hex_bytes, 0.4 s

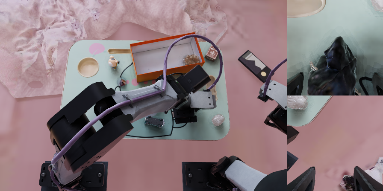R 379 579 119, -5 100 5, 74 1 67, 46. L 157 695 179, 40 91 3, 4 2 -100, 82. Camera 714, 0 95 30, 100 0 0

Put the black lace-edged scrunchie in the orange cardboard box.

8008008008008008007918008008008008008003AE
